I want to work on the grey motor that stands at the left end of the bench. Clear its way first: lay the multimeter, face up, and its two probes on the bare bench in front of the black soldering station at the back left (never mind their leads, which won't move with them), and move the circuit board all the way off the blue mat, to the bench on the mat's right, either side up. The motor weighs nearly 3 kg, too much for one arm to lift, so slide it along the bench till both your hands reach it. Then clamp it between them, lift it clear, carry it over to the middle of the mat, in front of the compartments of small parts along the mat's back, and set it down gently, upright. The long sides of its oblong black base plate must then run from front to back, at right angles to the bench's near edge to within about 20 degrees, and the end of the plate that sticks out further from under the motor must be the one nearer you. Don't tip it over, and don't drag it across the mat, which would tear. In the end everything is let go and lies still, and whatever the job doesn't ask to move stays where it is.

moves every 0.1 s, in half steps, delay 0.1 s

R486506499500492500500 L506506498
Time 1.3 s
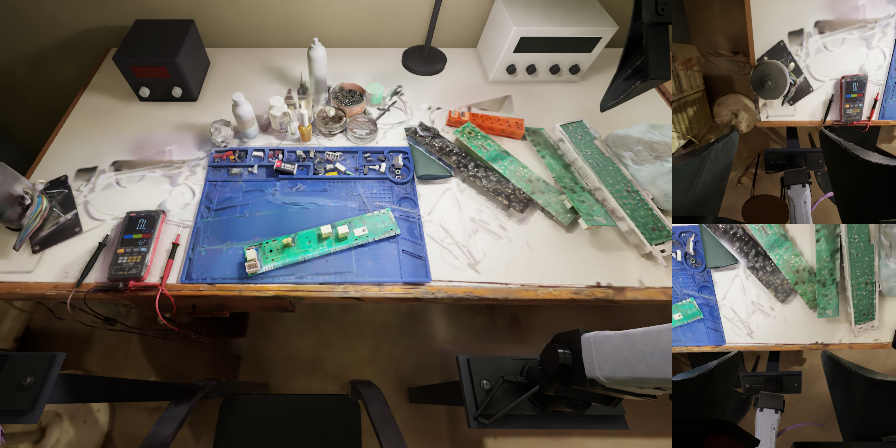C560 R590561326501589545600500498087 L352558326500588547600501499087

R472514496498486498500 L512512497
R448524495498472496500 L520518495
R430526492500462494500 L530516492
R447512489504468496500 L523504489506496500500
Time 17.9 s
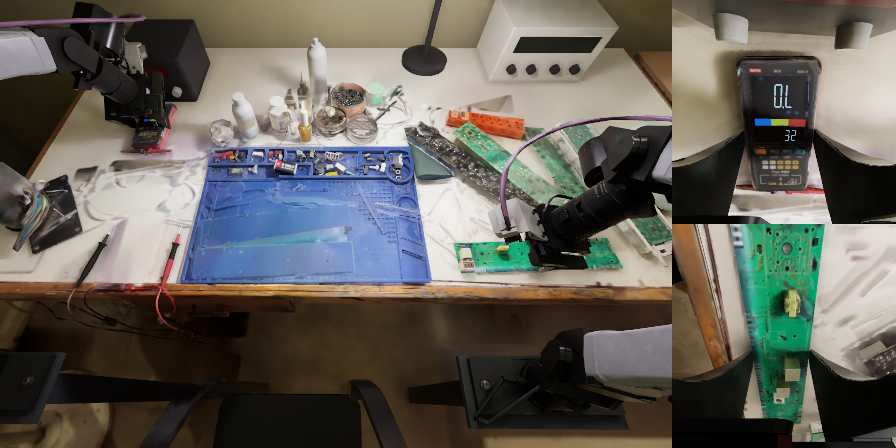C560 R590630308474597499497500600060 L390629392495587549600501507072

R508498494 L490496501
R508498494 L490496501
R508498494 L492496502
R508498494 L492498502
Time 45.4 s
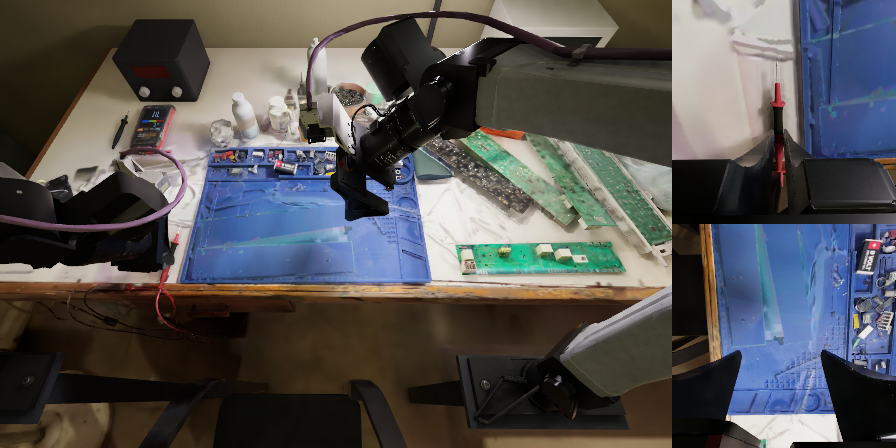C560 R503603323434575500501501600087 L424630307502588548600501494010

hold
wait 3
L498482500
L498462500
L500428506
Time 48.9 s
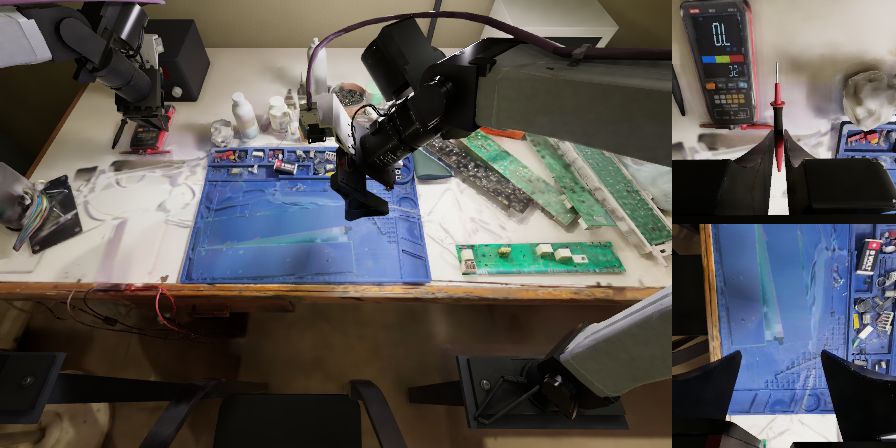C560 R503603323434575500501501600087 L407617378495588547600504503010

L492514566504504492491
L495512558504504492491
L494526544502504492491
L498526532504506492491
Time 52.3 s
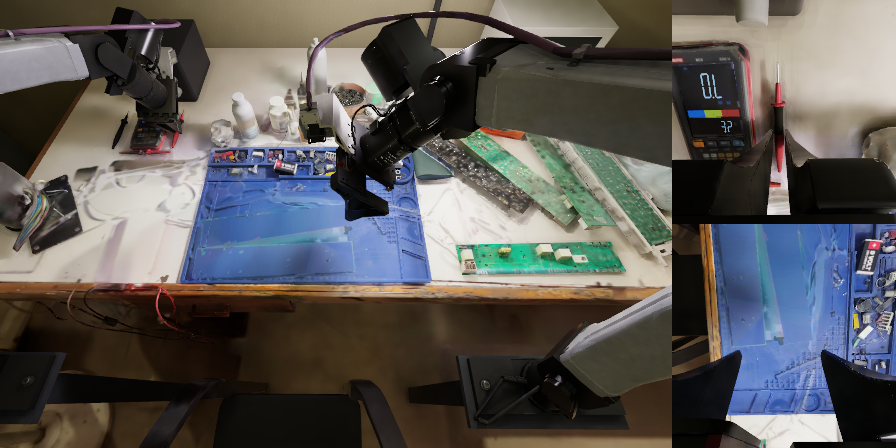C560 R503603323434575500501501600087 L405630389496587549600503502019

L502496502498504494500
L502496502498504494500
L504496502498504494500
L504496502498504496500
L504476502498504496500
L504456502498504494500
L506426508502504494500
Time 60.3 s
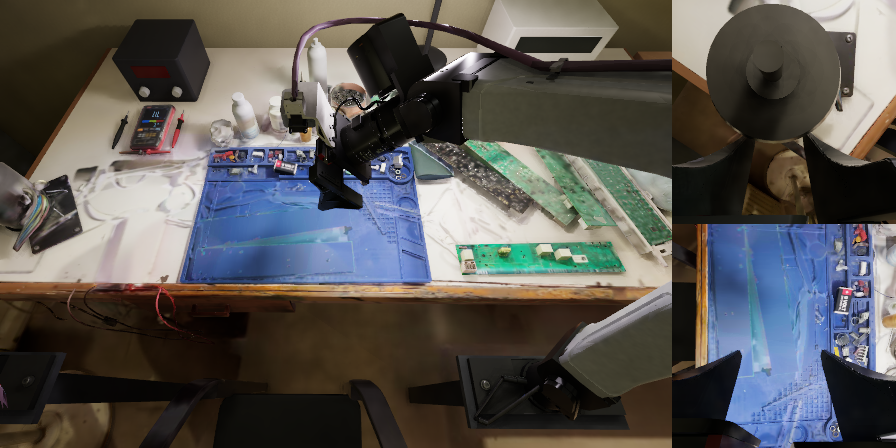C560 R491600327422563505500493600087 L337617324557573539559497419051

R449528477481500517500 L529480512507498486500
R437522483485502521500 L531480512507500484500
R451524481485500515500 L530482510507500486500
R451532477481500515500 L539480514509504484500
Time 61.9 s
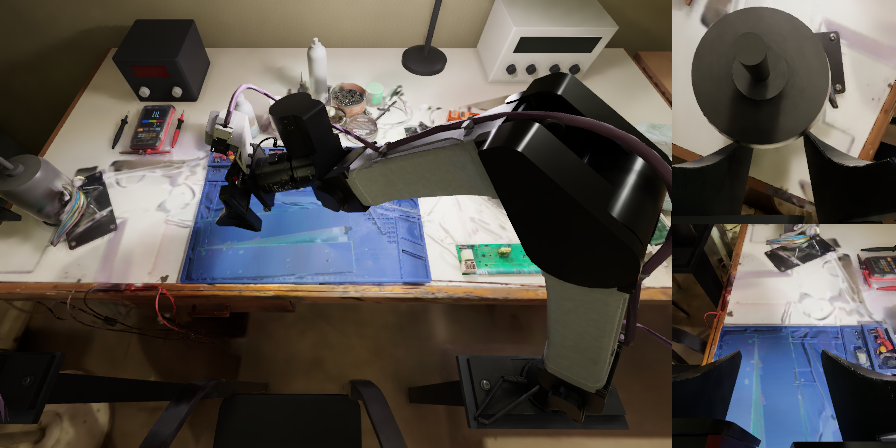C560 R450607324403525498498500600087 L356618327568568527542494409053

R449504511498506506500 L608462508514524469500
R449506511498506506500 L608462506514524467500
R449504511498506506500 L608462504512524467500
R447504511498506504500 L608462502512524467500
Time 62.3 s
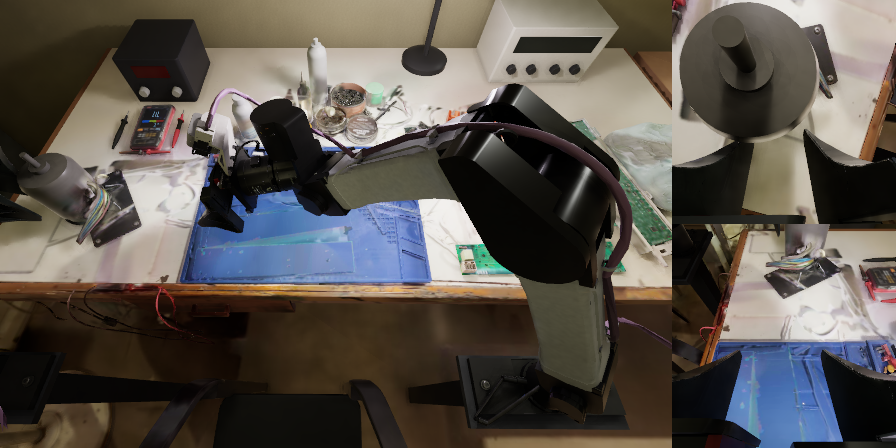C560 R442608324402522498498500600087 L366618327573565519531493405053

R447506511498506504500 L610464500512524467500
R447508511498506504500 L608464498510524466500
R449512511498508502500 L608464494508524464500
R449512511498508500500 L607464492508522464500
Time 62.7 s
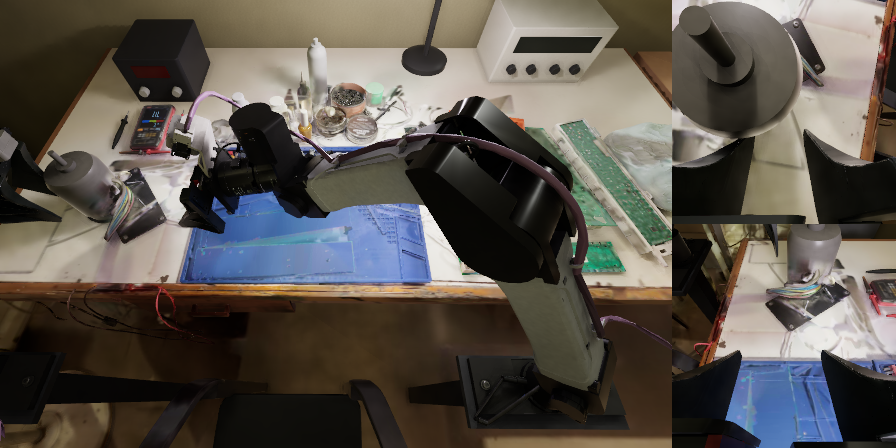C560 R434608324402519498498500600087 L377618326577562511519494402053

R451512511498508500500 L607464492506522464500
R451512511498506500500 L605464488504522464500
R451514511498506500500 L603464486504524464500
R465512510498506498500 L585466491504516466500
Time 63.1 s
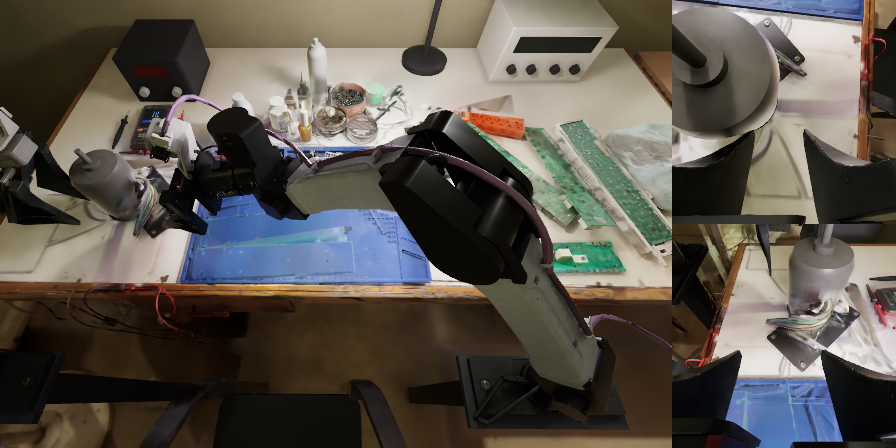C560 R426609324402519498498500600087 L387617324581559502508493401052

R472512508498506498500 L579468492504516468500
R473508511498506500500 L583466490504516468500
R473508511498506500500 L589464489506520466500
R482512507498506500500 L587460493506518462500
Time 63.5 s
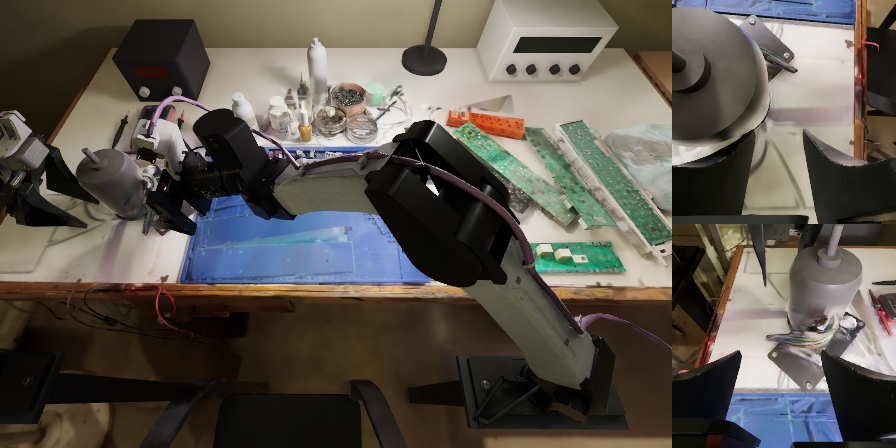C560 R422610324402519498498500600087 L390618323580560499505491401051

R488510507498506498500 L584456495508516458500
R492508508498506500500 L569452512514512461500
R493506510 L563454517516512465500
R494506508 L557456521518510467500
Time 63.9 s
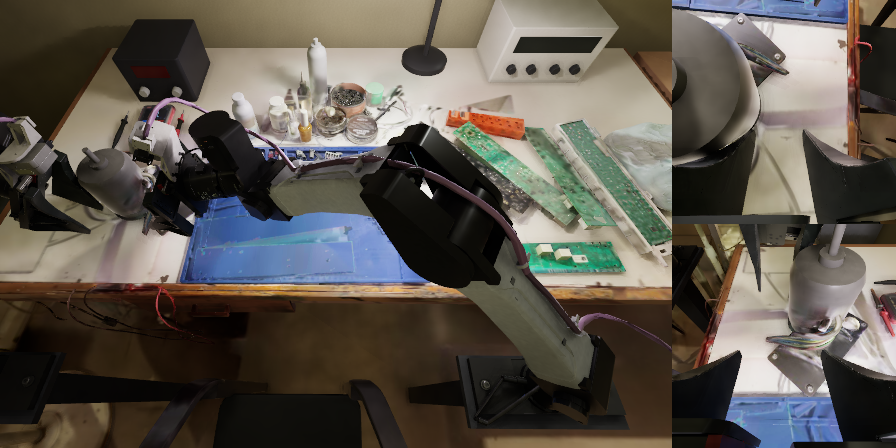C560 R421611324402519498498500600087 L391619321579561495503488401051

R494506508 L553458525520510469536
R494506508 L549460527519510473536
R494506508 L544460532523510475522
R494506508 L541460528521510475500
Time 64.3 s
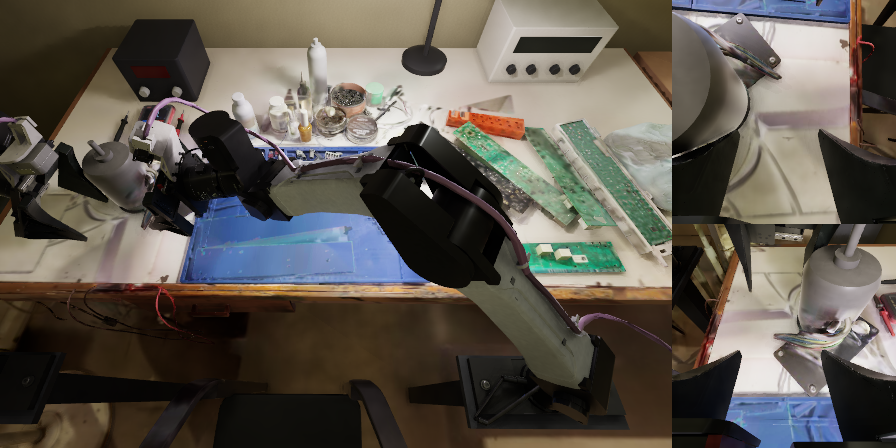C560 R421611324402519499499500600087 L391620322579561496503489401086

R494504508 L539460526519508477500
R496500504 L539460526519508477500
R496496502 L539460526519508477500
R498496502 L539460526519508477500
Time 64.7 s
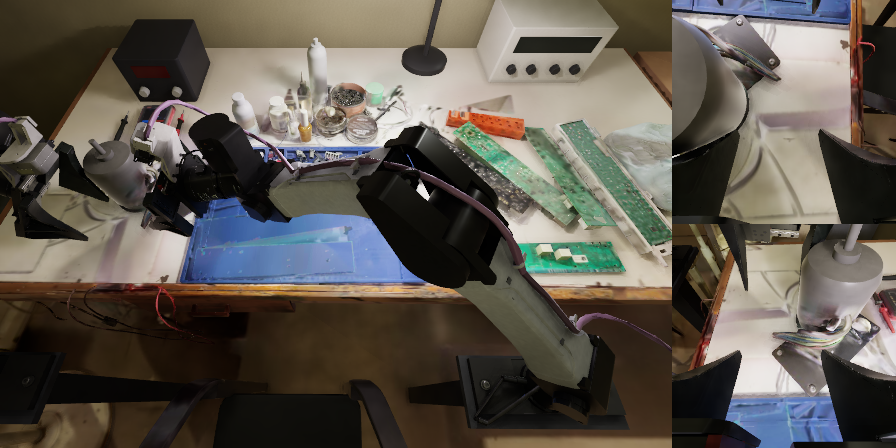C560 R421612325402520500501501600087 L392620322580560496503489401086

R498496502 L539460526519508477500
R498496502 L539460526519508477500
R498496502 L539460526519508477500
R498496502 L539460526519508477500
L539460524519508477500
L539460526519508477500
L539460524519508477500
L539460524519508477500
L539460526519508477500
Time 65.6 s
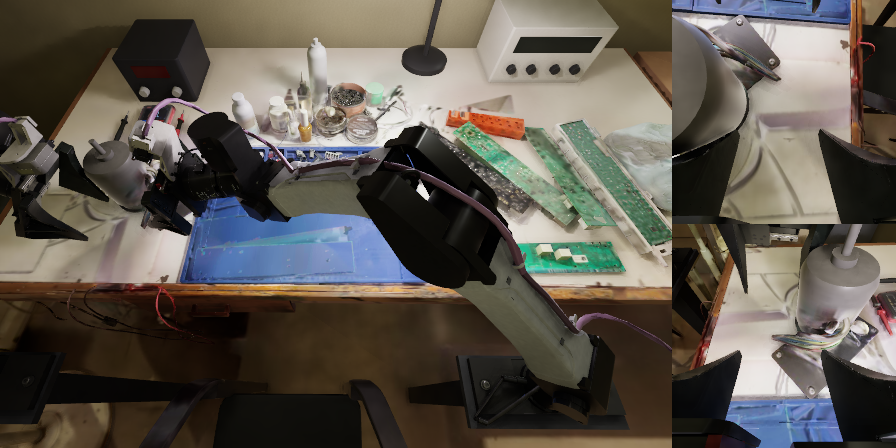C560 R420611325402519501501501600087 L392620322579561496503489401086

R500500500 L500500500500500500500
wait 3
L488492501
L472486500
L464478504504496498500
L457472522512492499500
L472472533516480499500
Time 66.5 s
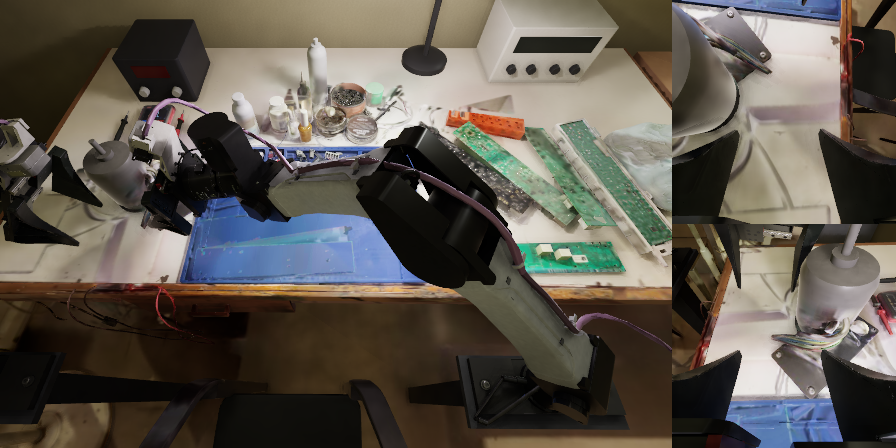C560 R420611325402519501501501600087 L388619319580560494504485401086

L486474537518470499500
L498472528512458497500
L503472514502450492500
L506472508497446488500
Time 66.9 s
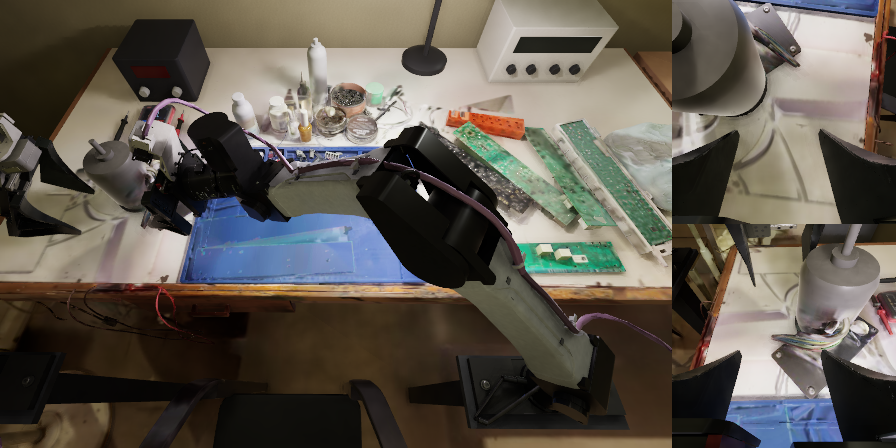C560 R420611325402519501501501600087 L386618326578561513517499401086

L508474506493446486500
L510478505489446485500
L508484504489444485500
L508488504489444487500
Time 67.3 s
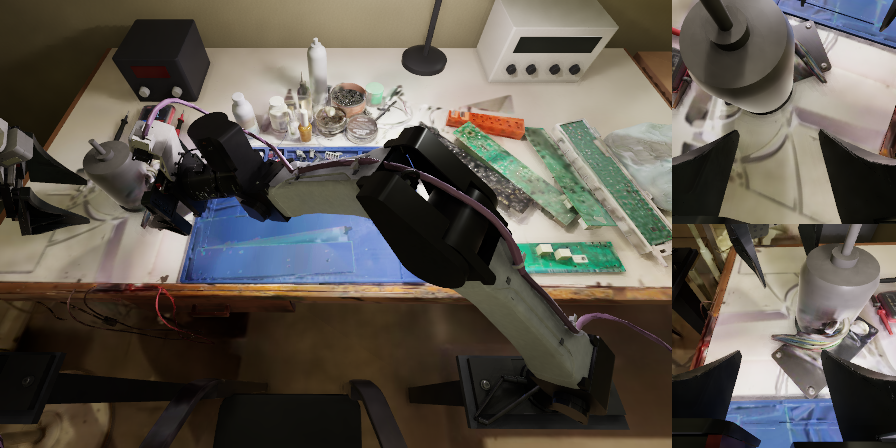C560 R420611325402519501501501600087 L386616330574555538542505409086

L506490504489444487500
L504492508489448489500
L501494512490454491500
L501496514492466494500
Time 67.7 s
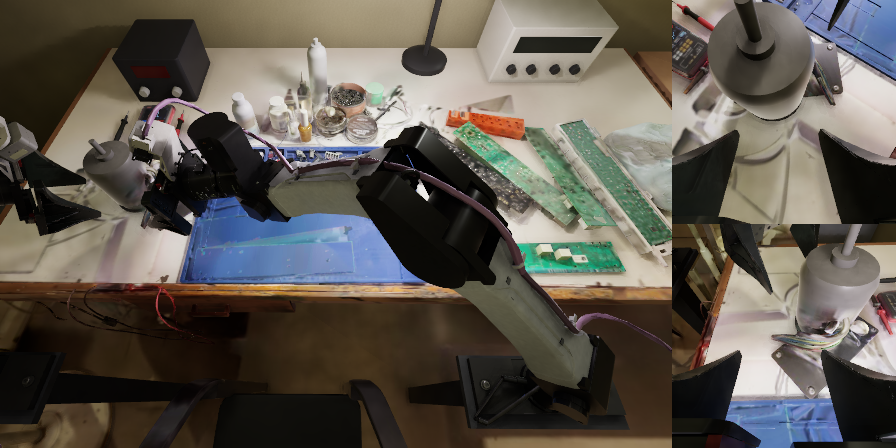C560 R420611325402519501501501600087 L388615331566552554562502422086

L501496514494476498500
L503496514496484498500
L505496516500490500500
L505496516500492500500
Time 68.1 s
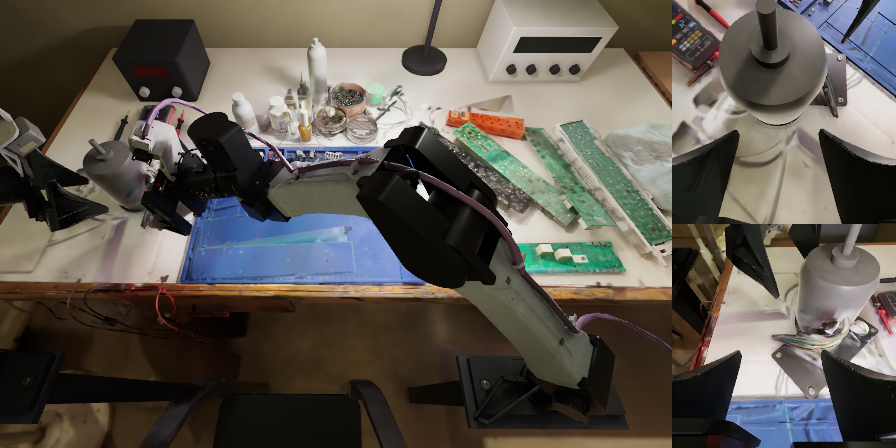C560 R420611325402519501501501600087 L390615333561552559570499429086

L503498512
L499492510
L497490510
L499488510
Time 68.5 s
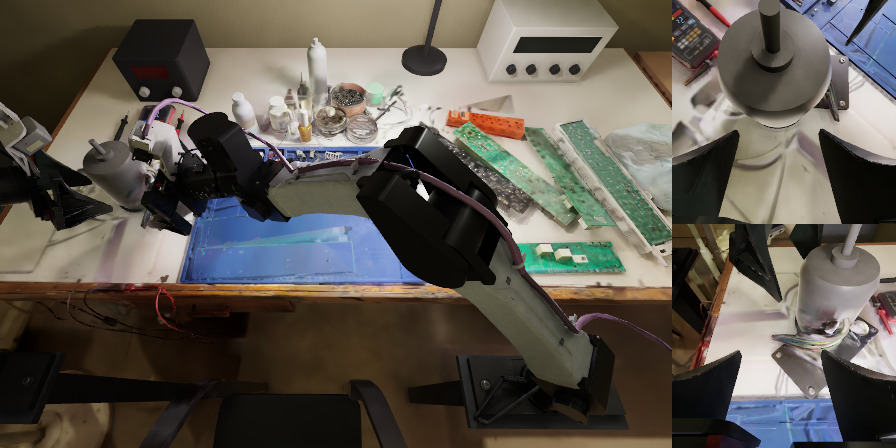C560 R420611325402519501501501600087 L390616333560553560571498430086

L500488508
L500488508
L500488508
L499488510
L500488508
L500488508
L500488508
L500488508
L500488508
L500488508
L500488508
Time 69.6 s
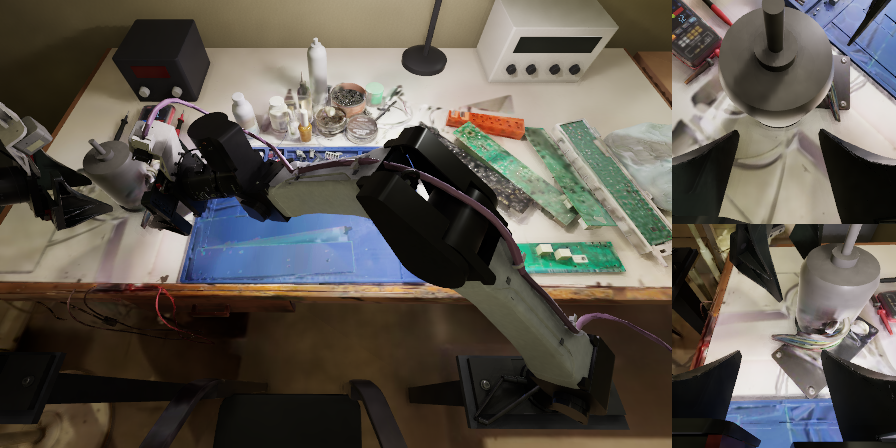C560 R420611325402519501501501600087 L390616334559553560572498431086

L502488508
L502488508
L511488519
L522488531
L528490540
L528496538
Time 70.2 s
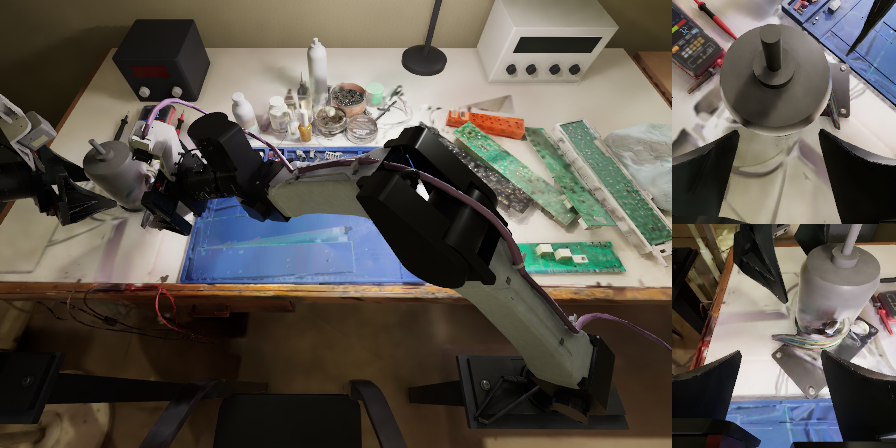C560 R420611325402519501501501600087 L393615336560552561571499430086

L524496535
L522494533500498500500
L521486527504500498500
L523480523506504496500
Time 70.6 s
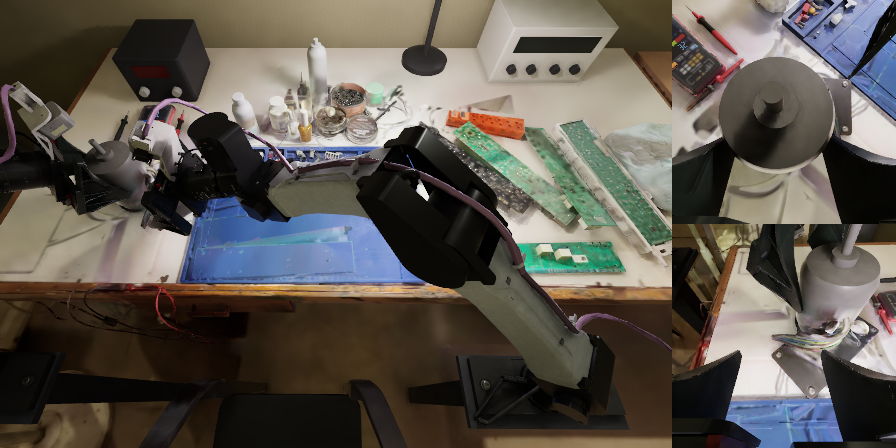C560 R420611325402519501501501600087 L397615341560553560572499430087

L519478519506504496500
L519478519506504496500
L519478519506504496500
L519478519506504496500
L519478519506504496460
L519478519506504496460
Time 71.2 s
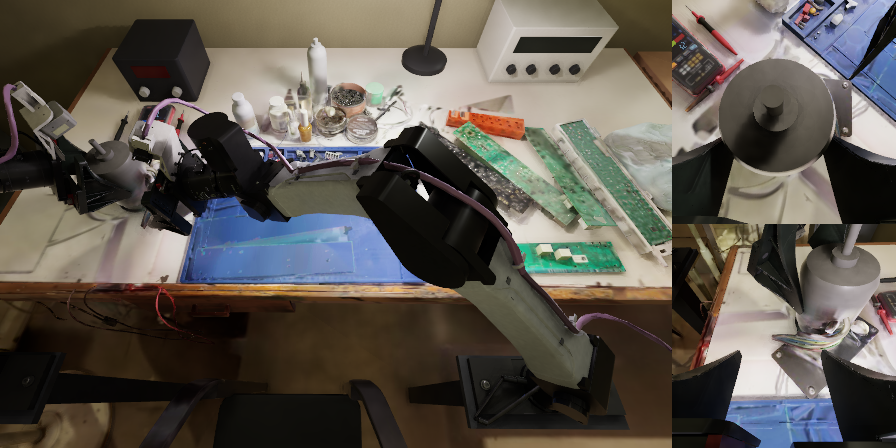C560 R420611325402519501501501600087 L397615341560553560572499430087

L519478519506504496460
L519478519506504496490
L519478519506504496490
L515484519506504496490
L511488517504502498490
L507492514502500498490
L503496512500500500490
L503498512
L503496512
L503496512
L503496512
L503496512
L503496512
L503496512
L503498510
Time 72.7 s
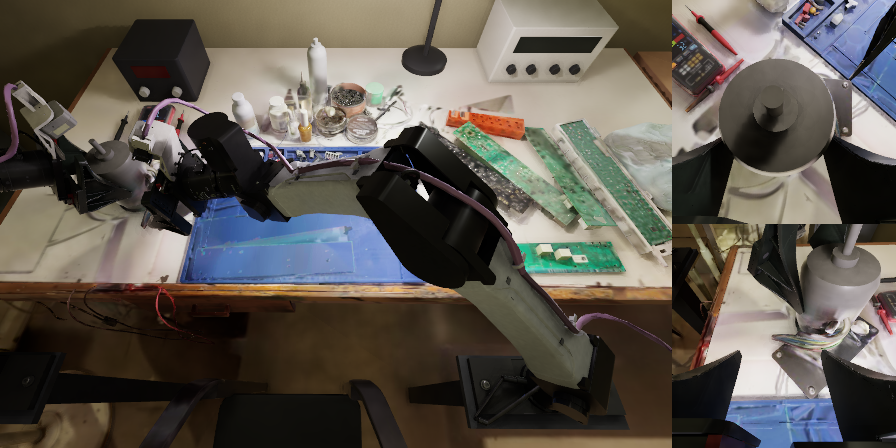C560 R420611325402519501501501600087 L397615341560553560572499430087

L503496510
L503496510
L503498510
L503496510
L503498510
L503496510
L508494504502504498490
L514490497504510498490
L523494485500520494490
L532500472496530492490
L534504462493536490490
L535508452491540485490
L535506448491544483490
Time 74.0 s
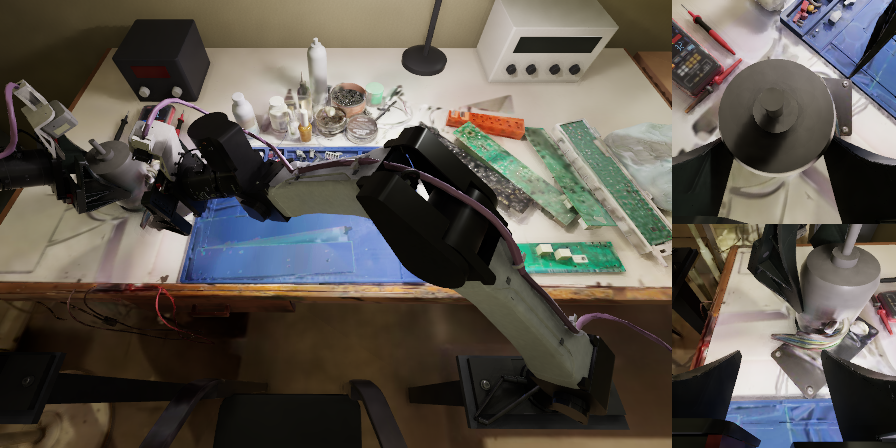C560 R420611325402519501501501600087 L397615341561554558570499428087

L535506444491546483490
L535502440491548481490
L535500438491548481490
L536500436493550480490
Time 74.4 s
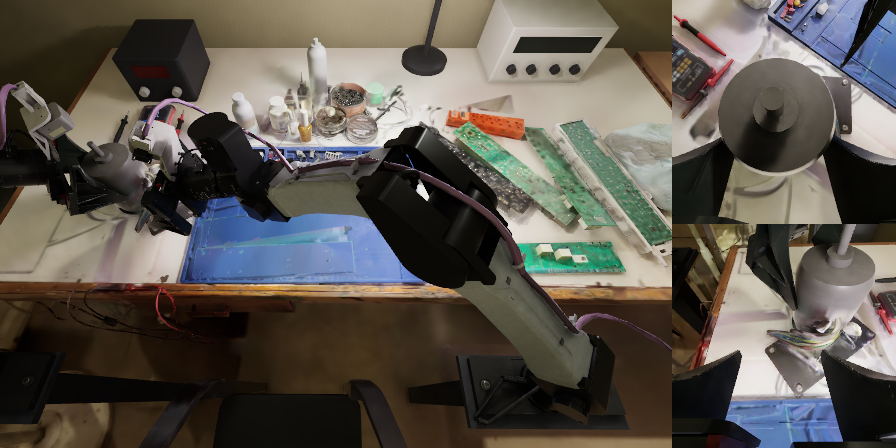C560 R420611325402519501501501600087 L396615339566555551562499421087

L536498434493550480490
L544494430491552475490
L552488427492554472490
L554486427492554470490
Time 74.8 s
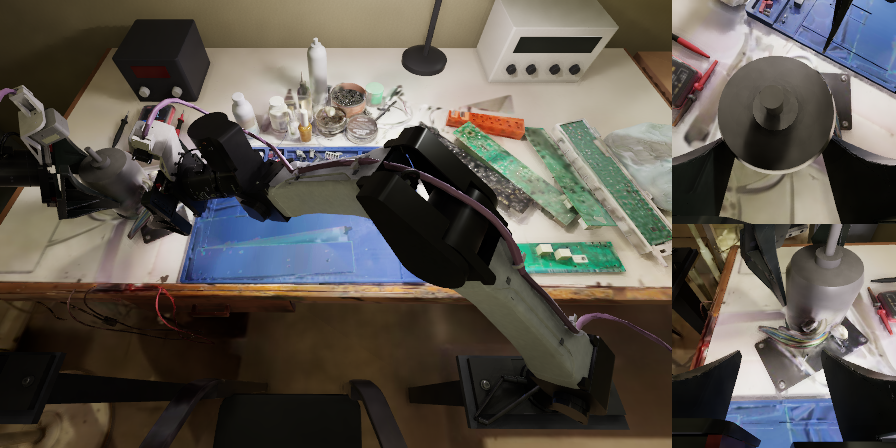C560 R420611325402519501501501600087 L396615336572556541550499414086

L556484427492552468490
L558482427494550468490
L558480429492546468490
L558480431492544468490
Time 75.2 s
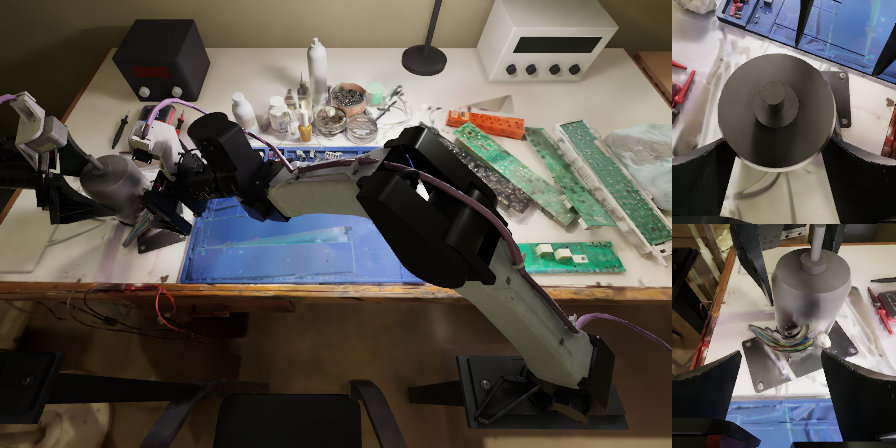C560 R420611325402519501501501600087 L398615332578556529536498407085

L558478433492542468490
L560478435492540468490
L560476435492538468490
L562476433488534469490
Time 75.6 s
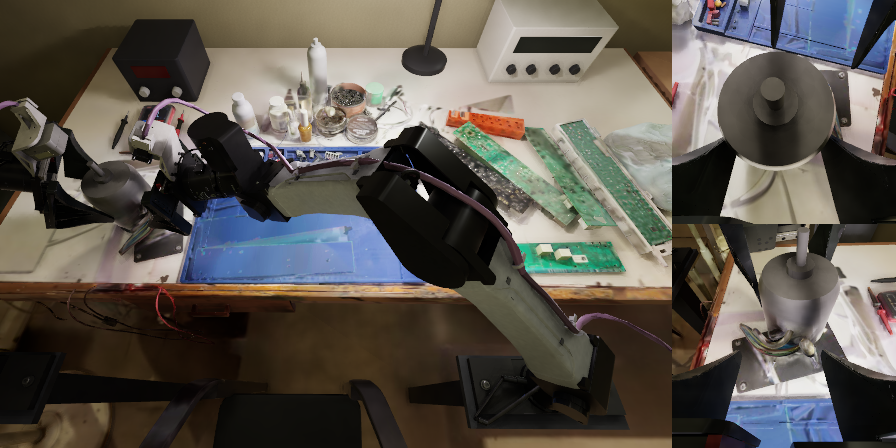C560 R420611325402519501501501600087 L400615329581555520526498403084

L560476433488532469490
L560474435486526469490
L557474437486524469490
L557470443488520467490
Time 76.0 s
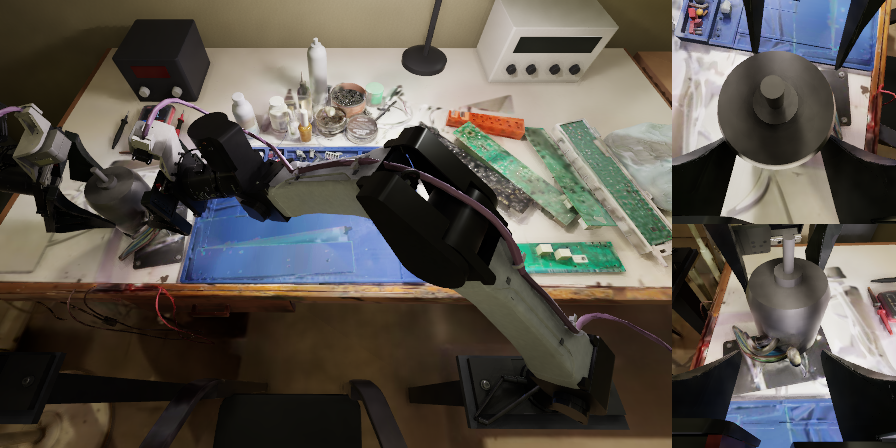C560 R420611325402519501501501600087 L402615326582555515519498402084

L557466449492520468490
L553468447490520467490
L549468449490518469490
L538472460491514475490
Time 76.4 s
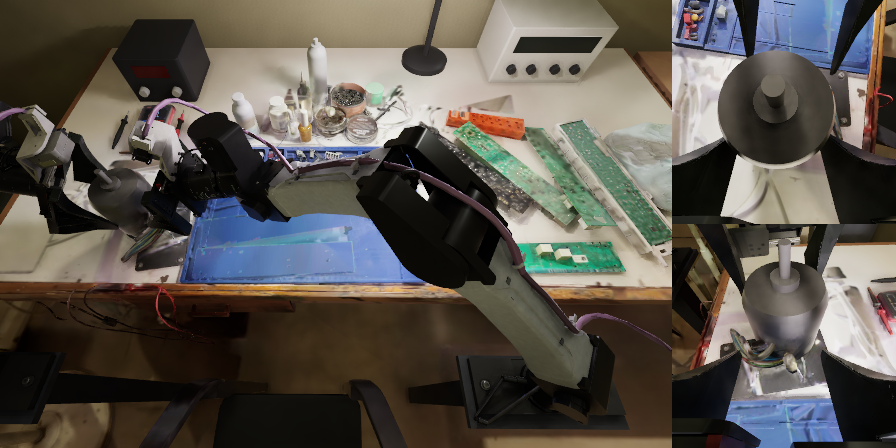C560 R420611325402519501501501600087 L403615326583555514518498402084

L530476466495512478490
L525480473497510482490
L526480471497510482490
L521480477497508484490
L517482481499506486490
L513484485501504488490
L509486488501504490490
L504488492502502492490
L504488494502500494490
L504488494502502494490
L504488494502502494490
L504488494502502494490
L504488494502502494490
L504488494502502494490
L504488494502502494490
L504488494502502494490
L504488494502502494490
L504488494502502494490
L504490494502500494490
L504490494502502494490
L504490494502502494490
L504490494502502494490
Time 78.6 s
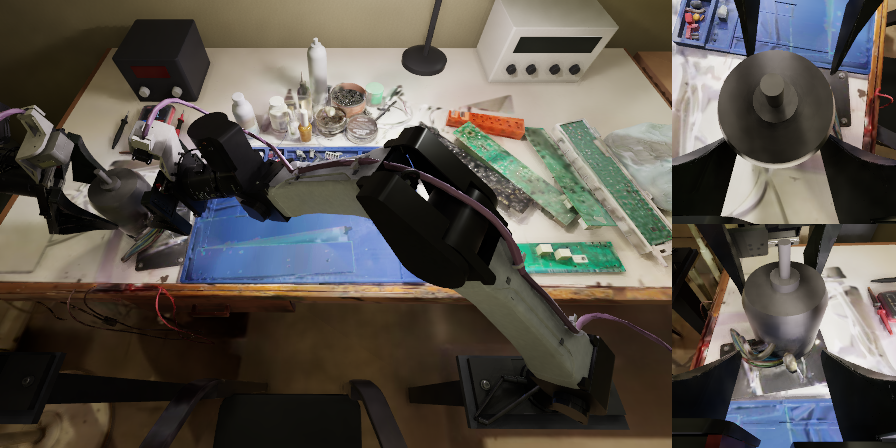C560 R420611325402519501501501600087 L403615326583554515519498402083

L506490494500504494490
L506490494500504494490
L506490494502504494490
R490500501 L506490494500504494514
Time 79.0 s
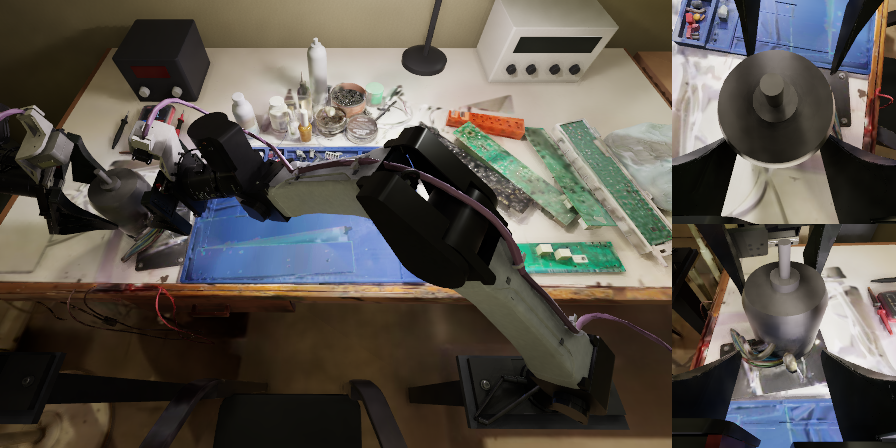C560 R420611325402519501501501600087 L403615326583554515519499402083

R480498503 L506490494500504494505
R470498504 L506490494500504494500
R468514504 L504498496
R470538502496500494500 L502504496
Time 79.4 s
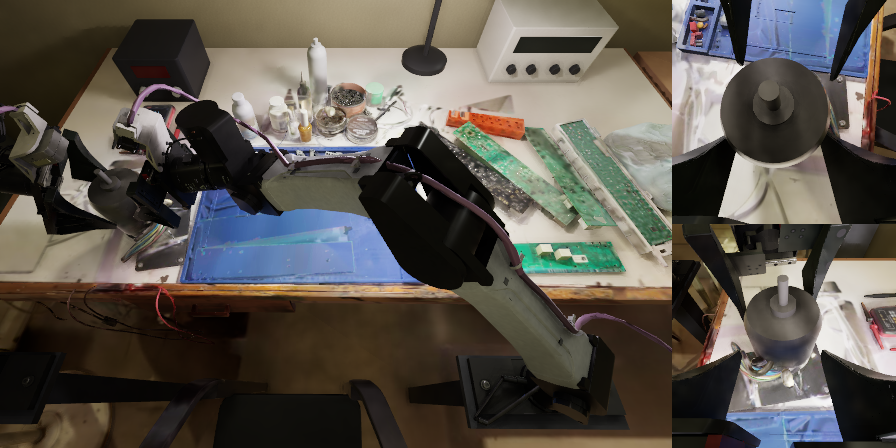C560 R417605326401516501500499600087 L404614325584553515518500402087

R472544504494500492500 L502504496
R472540504496502494500 L508504500
R472532502 L516502507498504496500
R474530495498500498500 L520500505498506494500
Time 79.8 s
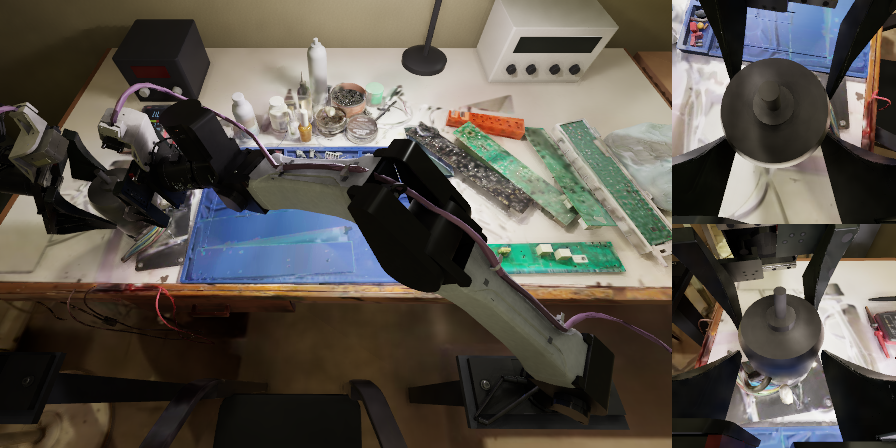C560 R412607326402518500500500600087 L404613326584552515518500402087

R477532489 L522500501496506494500
R479534481496496496500 L526498497496508494500
R477532473498494498500 L530496496496510492500
R477532473 L530496496496510492500
